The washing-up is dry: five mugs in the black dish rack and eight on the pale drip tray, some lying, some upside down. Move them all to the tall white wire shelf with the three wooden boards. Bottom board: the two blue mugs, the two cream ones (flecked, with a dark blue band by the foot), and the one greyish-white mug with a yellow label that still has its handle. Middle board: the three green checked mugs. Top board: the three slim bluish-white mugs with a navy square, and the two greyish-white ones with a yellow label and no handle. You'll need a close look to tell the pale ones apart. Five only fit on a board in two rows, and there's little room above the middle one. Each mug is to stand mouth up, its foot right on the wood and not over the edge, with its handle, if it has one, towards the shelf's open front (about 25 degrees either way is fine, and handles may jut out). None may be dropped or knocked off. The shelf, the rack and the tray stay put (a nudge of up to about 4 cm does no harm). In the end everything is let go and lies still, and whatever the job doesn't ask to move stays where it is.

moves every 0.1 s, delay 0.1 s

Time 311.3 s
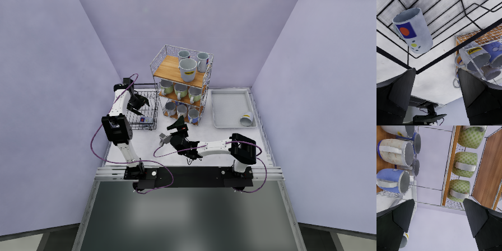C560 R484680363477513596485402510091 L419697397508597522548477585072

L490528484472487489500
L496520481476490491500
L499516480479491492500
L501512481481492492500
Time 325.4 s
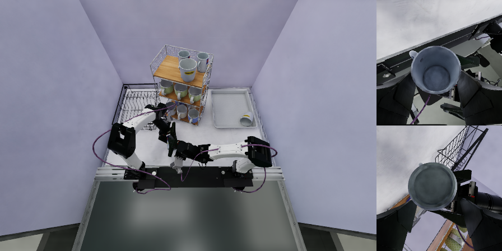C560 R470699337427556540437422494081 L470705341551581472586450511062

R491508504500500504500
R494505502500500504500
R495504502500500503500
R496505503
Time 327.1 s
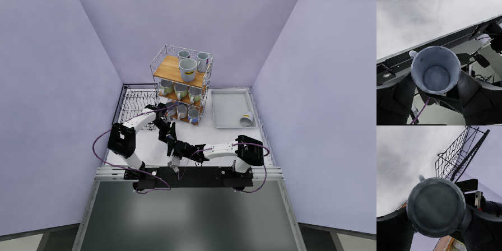C560 R466704339426554540439421495062 L470705341551582472586451512062

R500499500500500501460
hold
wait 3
L500500500500500500517
L500500500500500500517
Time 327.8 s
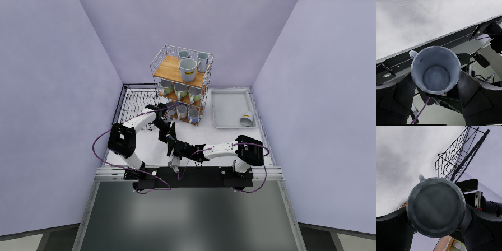C560 R466704339426554540439421495062 L470705341551582472586451512062

L500500500500500500516
hold
R502501500
R502501500
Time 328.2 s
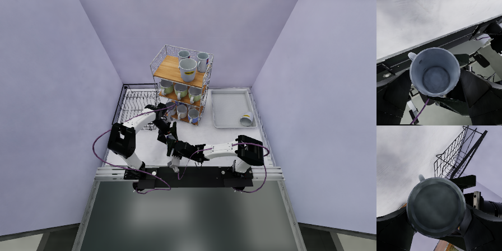C560 R465704339425554539440420494062 L469705341550582472586451512078

hold
R501498501 L495494500500501501500
R501495501 L489489500498501501500
R504498497499501502490 L484476504499501500500
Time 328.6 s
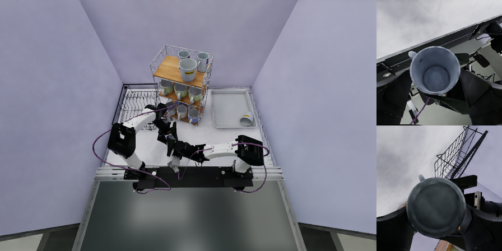C560 R466704339425554539440420494062 L469705340550582471586451512078

R506500493498502505490 L480465512501500498500
R506500494498502505490 L485469513503500498500
R511498489496503510490 L490466515504495493472
R512491483496503515490 L495464515504491489472
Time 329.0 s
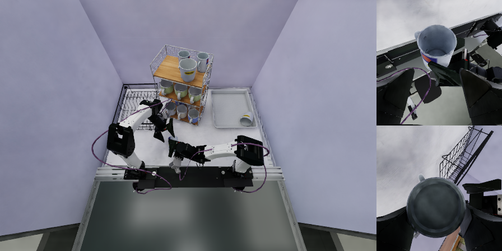C560 R468709338426555539439420498062 L464697343551581472586451514071

R509487484496502515490 L497468515504491489479
R511481482496502518490 L500463519508488487500
R513473483495503522490 L504459517510487485500
R517469482494503526490 L507456518511483483500
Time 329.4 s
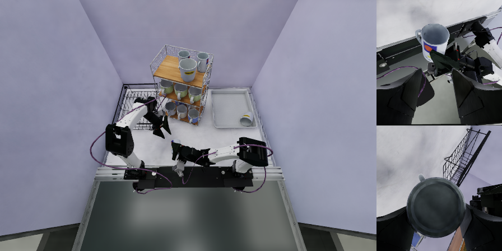C560 R474710333421549536448415502062 L463691347561576478579444524051

R517465482494503527490 L509456520513481482500
R512459487493503529490 L511460518513481481500
R510456491493503530490 L511465515511481480500
R509455494493502530490 L510467513510482479500
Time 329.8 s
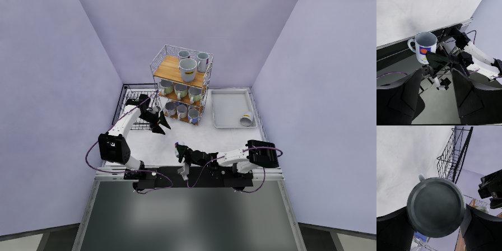C560 R480704328412534534467406508062 L464681350573568497565431532051

R508455496493502530490 L508465513510482478500
R506455497493500529490 L507462510511484477500
R505454498492499529490 L506460507511485476500
R504452500492498529490 L505461499511488475500
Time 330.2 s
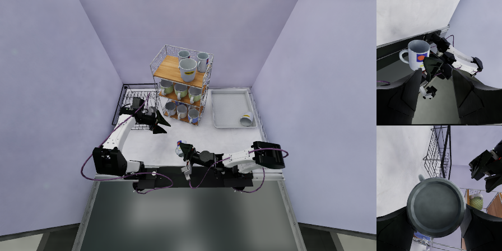C560 R483696327408516535489402514062 L466675350583554514546420538051

R503451501491497530490 L505461493511491475500
R503451505491497530490 L504463485511494476500
R502451505491496529490 L504463479511497477500
R501449507492495529490 L502466473511500478500
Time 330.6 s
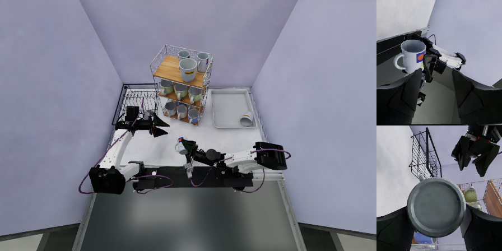C560 R484687329406499534509403521062 L467670345590537523527412538051

R499449508492494528490 L500469470510501479500
R498459504494494522490 L499474479509502484500
R495462504495494519490 L498478481508502487500
R492464503495494517490 L498480484508503489500
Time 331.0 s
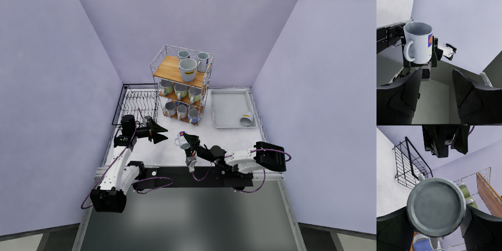C560 R485677333408481534530409529062 L467664335595518526509406533051

R491465504496494516490 L497486485507502491500
R491463506497495515490 L497488486507502493500
R491464505498495514490 L498486489508502495500
R492467504498496512490 L498488493508501496500
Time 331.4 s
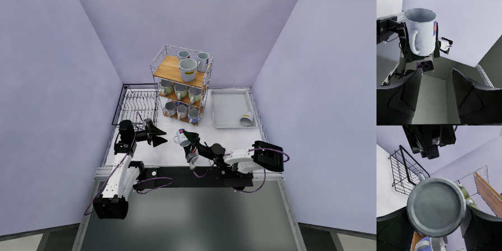C560 R484673336409474533537413534062 L466663330597510524502405532051

R492470503498496511490 L499491495507500497500
R493474501499497509490 L498493498506500498500
R493476502499497508490 L499493498506499498500
R492476503500497508490 L499494499506499499500
